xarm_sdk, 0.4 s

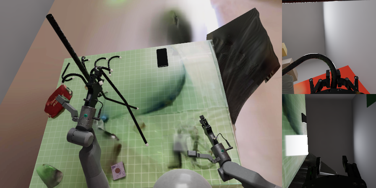R 492 -110 177, 94 33 7, -9 3 100, 49. L 550 304 549, 88 -30 37, -36 9 93, 14. Camera -4 1 1206, 55 16 -82, 1 -98 -18
right.set_servo_cartesian([491.6, -110.2, 176.8, 85.7, 3.4, 108.8])
right.set_gripper_position(592)
left.set_servo_cartesian([549.5, 303.8, 548.5, 68.2, -1.5, 71.9])
left.set_gripper_position(165)

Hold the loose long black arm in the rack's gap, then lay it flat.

right.set_servo_cartesian([492.0, -151.8, 163.1, 92.7, 5.0, 110.2])
right.set_gripper_position(598)
left.set_servo_cartesian([535.3, 372.9, 466.7, 64.6, -16.2, 69.7])
left.set_gripper_position(0)
